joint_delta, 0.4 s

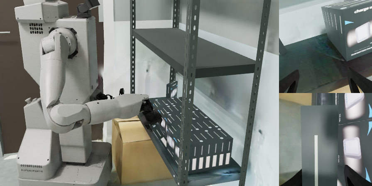R joints -21 -54 43 109 18 -9 56, 513 -161 135, 25 47 -85, 84 33 43, 51. L joints -44 14 -12 -121 -7 -2 -27, 342 210 111, 98 15 -14, 11 -97 -22, 71. Camera 599 -1686 889, -11 93 -34, 99 11 0

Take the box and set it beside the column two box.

R495515496491499496518471 L499524485494491497514501
